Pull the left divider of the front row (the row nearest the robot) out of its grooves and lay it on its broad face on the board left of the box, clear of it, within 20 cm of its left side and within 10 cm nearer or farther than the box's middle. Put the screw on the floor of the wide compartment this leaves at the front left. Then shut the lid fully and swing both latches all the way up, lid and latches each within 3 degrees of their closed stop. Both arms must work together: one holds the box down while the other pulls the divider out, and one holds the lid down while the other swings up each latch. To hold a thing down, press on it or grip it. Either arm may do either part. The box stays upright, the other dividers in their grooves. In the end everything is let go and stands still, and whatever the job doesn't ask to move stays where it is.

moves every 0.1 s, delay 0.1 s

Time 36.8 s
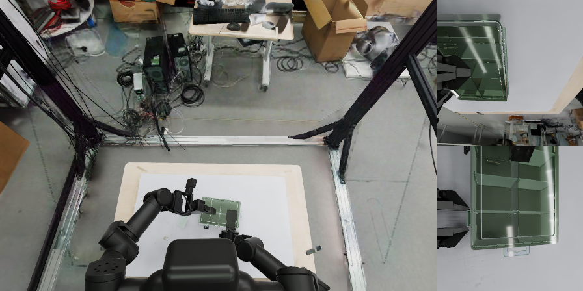C562 R516830306504596529599500488026e575743242 L497818330577564495564423495000e418737280

R501494500482500502500 L486516494499500506500
R501493500482500501500 L486516494499500506500
R501495503490501501500e490502511 L486516494499500506500
R500498504e494502501 L486516494499500506500
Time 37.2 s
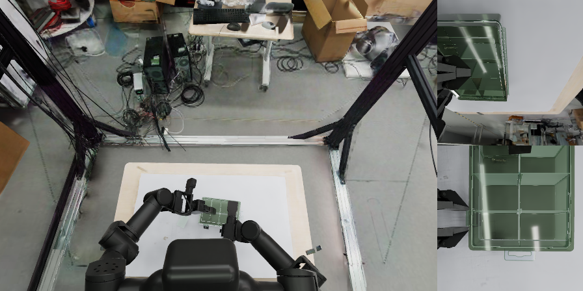C562 R516827305501600504599500488026e573743250 L497818330577564495564423495000e418737280

R500501498 L486516494499500506500
R499502496 L486516494499500506500
R499502497 L486516494499500506500
R499501497 L486516494499500506500
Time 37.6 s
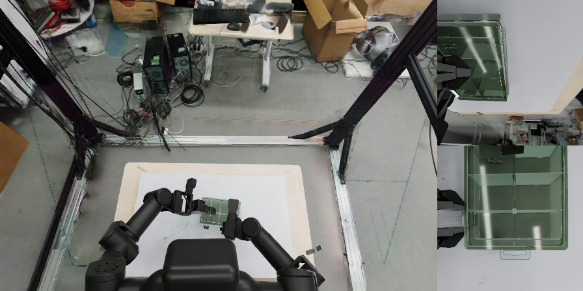C562 R516827306500600503599500487026e572744250 L497818330577564495564423495000e418737280

L486516494499500506500
L486516494499500506500
L486516494499500506500
L486516494499500506500
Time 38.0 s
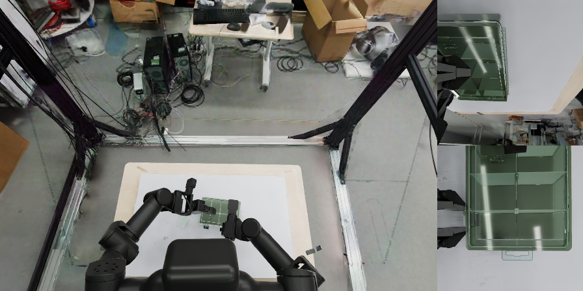C562 R516827305500600503599500487026e572744250 L497818330577564495564423495000e418737280

R500502500508499499518 L486516494499500506500
R501504500516499498518 L486516494499500506500
R500505497518499499513 L486516494499500506500
R500505499518499499500 L486516494499500506500
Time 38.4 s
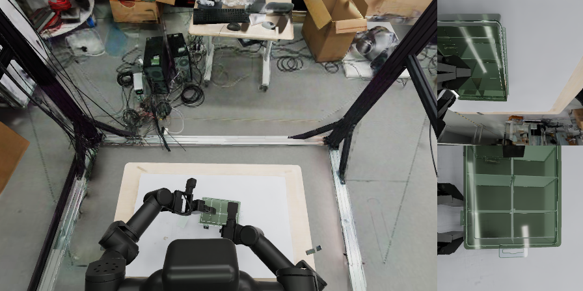C562 R517828307503598519599500487041e573744245 L497818330577564495564423495000e418737280

R500504501515499499500 L486516494499500506500
R499503501513499499500 L486516494499500506500
R500502504512500499500 L486516494499500506500
R500502500506500500500 L486516494499500506500
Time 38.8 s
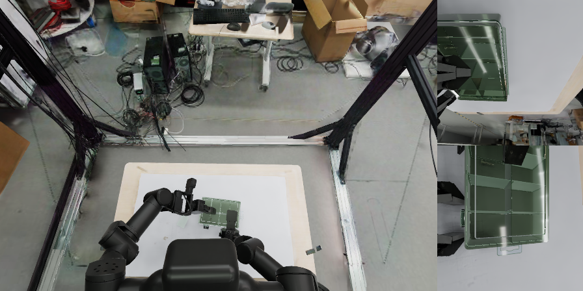C562 R517829309505592539599500488043e575743239 L497818330577564495564423495000e418737280

R501502499 L486516494499500506500
L486516494499500506500
L486516494499500506500
L486516494499500506500
L486516494499500506500
L486516494499500506500
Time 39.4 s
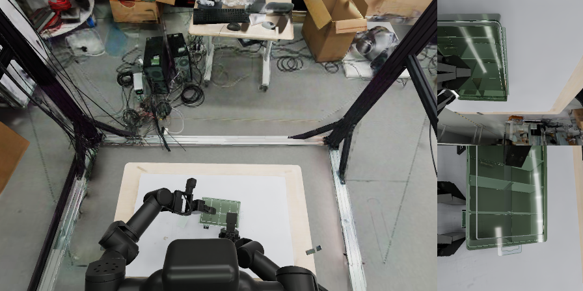C562 R516829309505590543599500488044e575743237 L497818330577564495564423495000e418737280

L486516494499500506500
L486516494499500506500
R500501501500500500482 L486516494499500506500
R500501501500500500482 L486516494499500506500
R499500501500500500487 L486516494499500506500
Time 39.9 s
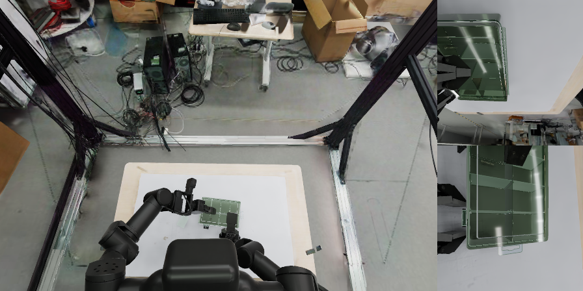C562 R517830309505590543599500488039e575743237 L497818330577564495564423495000e418737280

R500501501500500500495 L486516494499500506500
R500501499492500500500 L486516494499500506500
R499501497484500501500 L486516494499500506500
R500499496481500501500 L486516494499500506500
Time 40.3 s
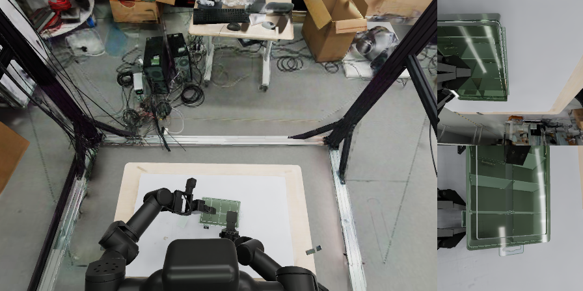C562 R516830309505593536599500488027e574744239 L497818330577564495564423495000e418737280

R500497497481500502500 L486516494499500506500
R500494500481500502500 L486516494499500506500
R500492501482500501500 L486516494499500506500
R501494504491500500500 L486516494499500506500
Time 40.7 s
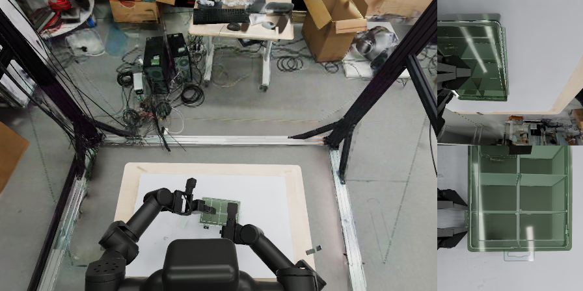C562 R516829305501600508599500489027e572744247 L497818330577564495564423495000e418737280

R501497506 L486516494499500506500
R500498505 L486516494499500506500
R500498505 L486516494499500506500
R500498505 L486516494499500506500
R500498504 L486516493499500506500
R500498504 L486516493499500506500
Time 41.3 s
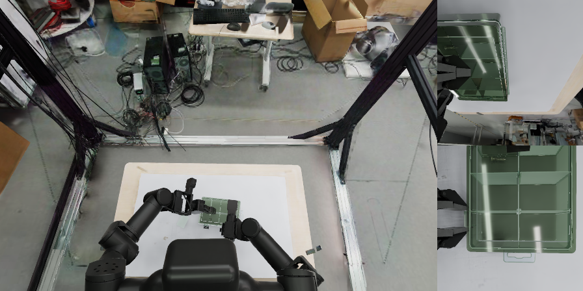C562 R516828306501600503599499489027e571744250 L497818331577564496564423495000e418737280

R500499502 L486516493499500506500
L486516493499500506500
L486516492499500506500
L486516492499500505500
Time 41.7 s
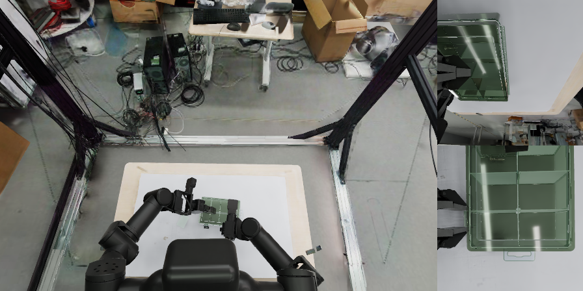C562 R516828306501600503599499489027e571744250 L497818331576564496564424494000e418737280

L486516492498500505500
L486516492498501505500
L487516492498501506500
L487516492499501506500
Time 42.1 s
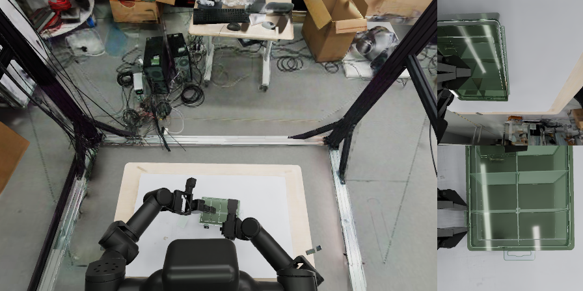C562 R516828306501600503599499489027e571744250 L497818331577564496564423495000e418737280

L487516492499500506500
L487516492499500506500
L487516492499500505500
L487516492499500505500
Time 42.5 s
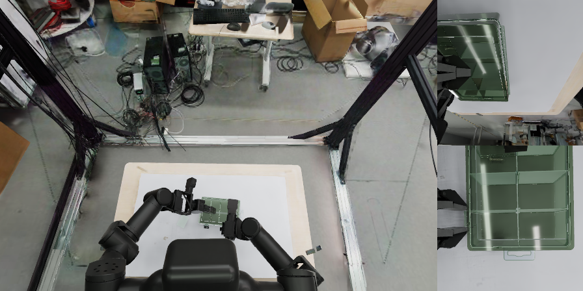C562 R516828306501600503599499489027e571744250 L497818331576565496564424494000e418737280

L487516492499500505500
L487516492499500505500
L487516492498501505500
R499499500500500508540 L487516492498501506500
R498498500500500516540 L487516492499501506500
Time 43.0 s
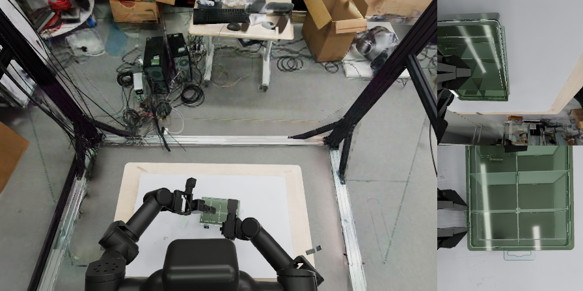C562 R516827307498600504599502489032e572744250 L497818331577564496564423495000e418737280

R502499499500500517540 L487516491499500506500
R503501496499499516524 L487516490499500506500
R502500495499499517513 L487516490499500505500
R503500496500500517505 L487516489498500505500
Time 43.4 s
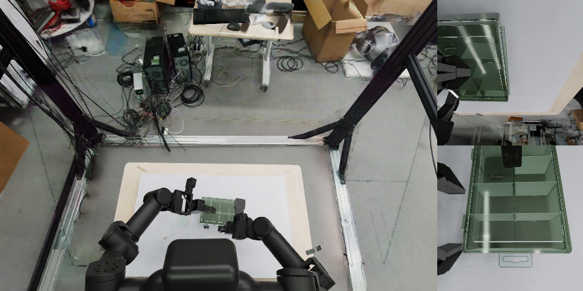C562 R514826308472596506595528490078e579741249 L497818331576565496564424494000e418737279

R504502496499500516500 L487516489498501505500
R504503495499499516500 L487516488498501505500
R504502496500499516500 L487516488498501505500
R505502497500500515500 L487516488498501505500
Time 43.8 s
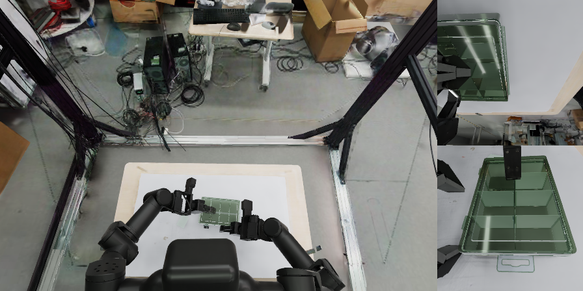C562 R513825308450586507586550491080e585738248 L497818331576564496564424495000e418737279

R504502497499500516500 L487516489498501505500
R503502496499499516500 L487516489498501505500
R502504498499499513500 L487516489498501505500
R500506498499499510500 L487516489498501505500
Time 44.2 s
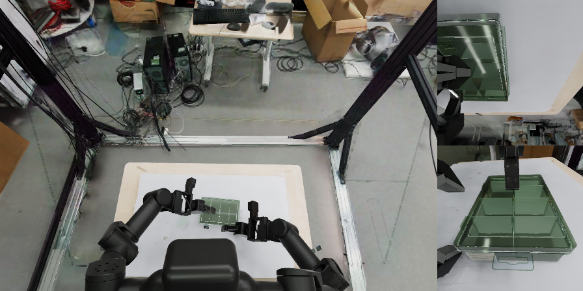C562 R512823308428569509569572493080e588736249 L497818331576564496564423495000e418737279

R500505498499500505500 L487516489498501505500
R501504497 L487516489498501505500
R501503496 L488516489498501505500
R501503496 L488516489498501506500
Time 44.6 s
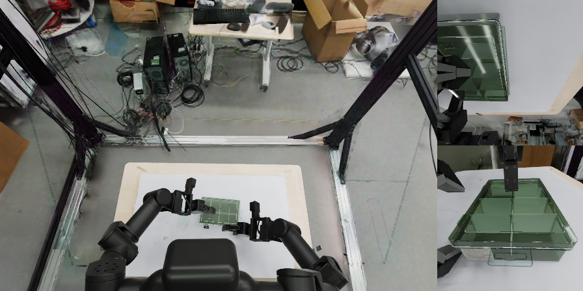C562 R512824309424564509564577494080e588736251 L497818331576564496564423494000e418737279

R501503496 L487516489498501506500
R501503496 L487516489498501505500
R500502496 L488516489498501505500
R500502497 L488516489498501505500
R500502497 L488516489498501505500
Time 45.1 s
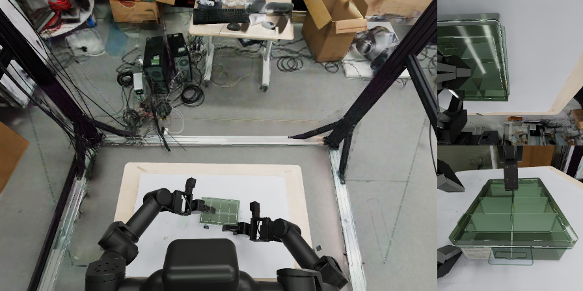C562 R512824309424564509564577493080e588736251 L497818331576564496564424494000e418737279

R500502497 L488516489498501505500
R496501497499499499500 L487517489498501505500
R492501498499498499500 L487518489498501505500
R492498495 L486519489498501506500
R495496493 L486520489498501506500
R498492493 L486519489498501506500
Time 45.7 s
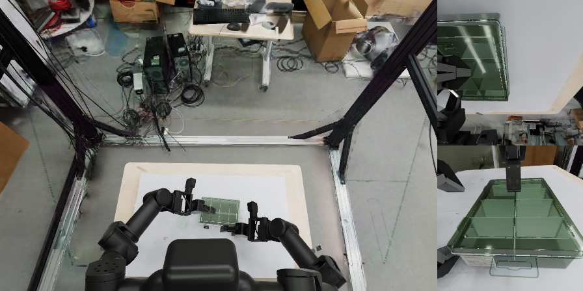C562 R510824307424565507565576493081e587737251 L497818331577564496564423495000e418737279

R500488497 L486519489499501506500
R500486501 L486519489499501506500
R499486502 L486519489499501506500
R500491503 L486519489498501507500
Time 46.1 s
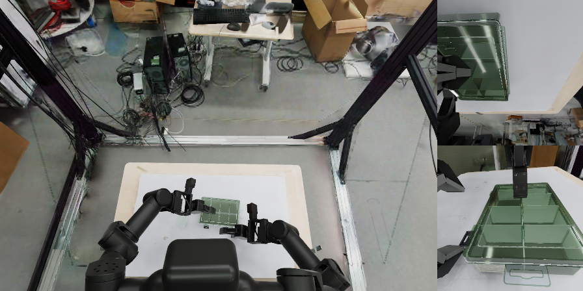C562 R509821305424565506565576493081e589736248 L497818331577564496563423494000e418737279

R500494505 L486519489498501507500
R500494507 L486519489498501507500
R500494509 L486519489498501506500
R500494510 L486519489498501506500
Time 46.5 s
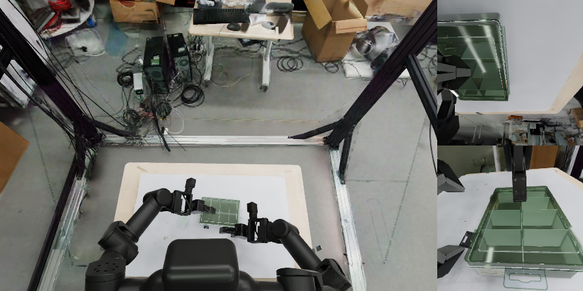C562 R509818306424565506565576493081e589736248 L497818331577564496563423494000e418737279

R499495510 L486519489498501506500
R499496511 L486519489499501507500
R500497511 L486519489499501507500
R500497508 L486519489498501507500
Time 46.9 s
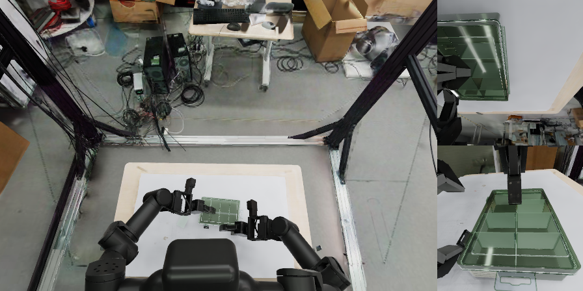C562 R509818308424565506565576493081e589736250 L497818331577564496563423494000e418737279

R500497505 L486519489498500506500
R499498503 L486519489498500506500
R500498503 L486519489498500506500
R500498503 L486519489498501506500
R500498503 L486519489498501506500
R500498502 L486519489498501506500
